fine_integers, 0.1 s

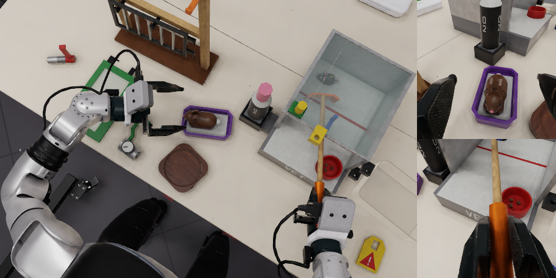R 314 -176 122, 78 36 -51, 42 -91 1, 17. L 322 142 104, 58 -77 -26, -80 -60 0, 77. Camera 145 -36 849, 20 12 -97, 52 -85 0
31436,-17568,12212,-24975,-5598,-14306,1694,32239,14177,10428,19109,-9535,14706,7659

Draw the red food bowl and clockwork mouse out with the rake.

32937,-15623,11308,-25594,-4457,-14519,0,32250,14203,10431,19119,-9534,14726,7624
